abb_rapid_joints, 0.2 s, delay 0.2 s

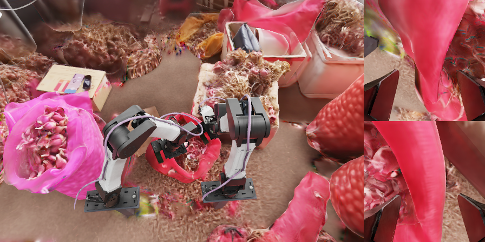R joints -1 102 29 13 -15 -28, 294 -203 262, 47 27 -84, 52 -85 2, 86. L joints -55 118 61 -40 -18 -78, 184 4 265, 20 27 -94, 39 -90 -18, 86. Camera -185 -41 1190, 52 -3 -85, -7 -100 -1
T_ROB_R: MoveAbsJ [-0.6,102.5,28.6,13.1,-15.5,-28.4], vmax, fine, tool0;
T_ROB_R: g_MoveTo 86.4;
T_ROB_L: MoveAbsJ [-55.1,117.9,60.7,-39.6,-18.5,-78.1], vmax, fine, tool0;
T_ROB_L: g_MoveTo 86.2;

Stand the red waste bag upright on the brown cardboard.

T_ROB_R: MoveAbsJ [-0.2,105.0,27.2,16.8,-13.9,-28.5], vmax, fine, tool0;
T_ROB_R: g_MoveTo 14.0;
T_ROB_L: MoveAbsJ [-54.5,120.1,60.8,-37.3,-18.8,-77.4], vmax, fine, tool0;
T_ROB_L: g_MoveTo 4.8;
